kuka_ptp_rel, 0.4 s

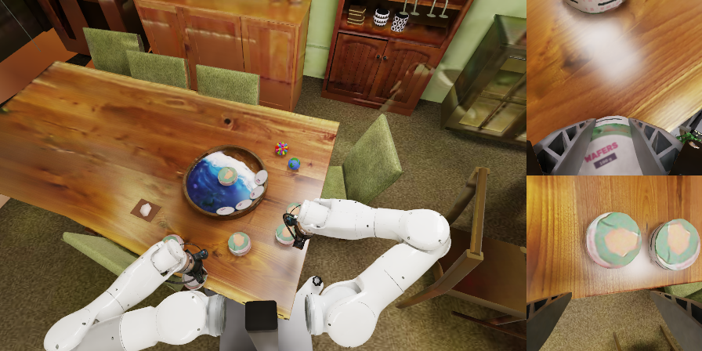R joints 38 -40 -48 -129 95 56 -5, 344 -145 129, 19 5 -98, 91 -39 15, 81. L joints -15 15 44 -134 -29 48 -37, 233 264 37, 14 -24 -96, -85 -53 1, 34. Camera -117 -8 1259, 56 1 -83, -1 -100 -2

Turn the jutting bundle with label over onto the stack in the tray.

L: PTP_REL {A1 -1.37, A2 -0.41, A3 -2.56, A4 -1.78, A5 -1.22, A6 3.39, A7 -2.02}
L: GRIP(34.1)
